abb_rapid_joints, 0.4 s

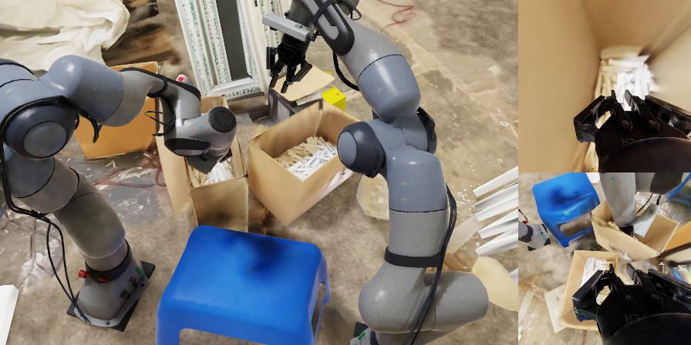R joints 23 45 17 -36 16 64 65, 489 47 409, -49 20 -85, 38 93 0, 36. L joints -33 -16 0 -159 40 140 81, 362 236 159, 29 32 -90, 58 -81 -10, 28. Camera -432 -172 1184, 61 18 -77, 28 -96 0
T_ROB_R: MoveAbsJ [23.1,45.3,17.2,-35.6,16.3,63.7,64.7], vmax, fine, tool0;
T_ROB_R: g_MoveTo 35.7;
T_ROB_L: MoveAbsJ [-32.9,-15.8,0.3,-158.7,40.2,139.9,80.7], vmax, fine, tool0;
T_ROB_L: g_MoveTo 27.9;

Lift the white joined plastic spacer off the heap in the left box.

T_ROB_R: g_MoveTo 35.9;
T_ROB_L: MoveAbsJ [-32.9,-15.8,0.1,-158.7,40.4,139.9,80.3], vmax, fine, tool0;
T_ROB_L: g_MoveTo 0.0;
